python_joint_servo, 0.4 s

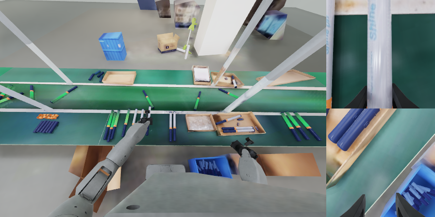R joints 28 -10 -29 101 -52 -39 -26, 320 -565 105, 47 -33 -81, -73 -66 -16, 35. L joints 6 26 -31 -84 55 42 -33, 556 194 61, 48 -1 -88, -2 -100 0, 26. Torso joints -125. Base. Head 0 57. Camera 158 59 914, 54 -1 -84, 0 -100 2
right.servo_j([0.490, -0.172, -0.499, 1.767, -0.902, -0.679, -0.452])
right.gripper.move(0.035)
left.servo_j([0.106, 0.447, -0.550, -1.464, 0.957, 0.725, -0.572])
left.gripper.move(0.026)
torso.move(-0.125)
base.move(0.000, 0.000, 0.000)
head.move(0.004, 0.993)

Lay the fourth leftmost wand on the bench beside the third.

left.servo_j([0.136, 0.473, -0.617, -1.359, 0.970, 0.655, -0.515])
left.gripper.move(0.010)
